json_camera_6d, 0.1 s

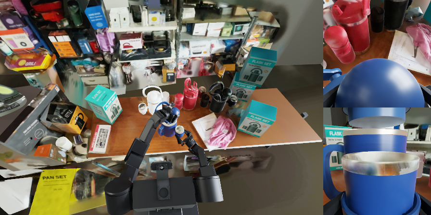R 141 196 1427, -66 -71 23, 74 -56 37, 75. L 92 36 1319, 65 -15 75, 66 61 -45, 80. Camera 1415, -3 -57 -82
{"right": {"position": [0.141, 0.196, 1.427], "rotation": [0.135, -0.418, -0.898, 0.738, -0.563, 0.373], "gripper": 0.075}, "left": {"position": [0.092, 0.036, 1.319], "rotation": [0.387, -0.780, -0.491, 0.657, 0.607, -0.447], "gripper": 0.080}}

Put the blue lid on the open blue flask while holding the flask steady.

{"right": {"position": [0.141, 0.196, 1.427], "rotation": [0.136, -0.418, -0.898, 0.738, -0.563, 0.373], "gripper": 0.055}, "left": {"position": [0.090, 0.037, 1.323], "rotation": [0.396, -0.775, -0.492, 0.658, 0.613, -0.436], "gripper": 0.060}}
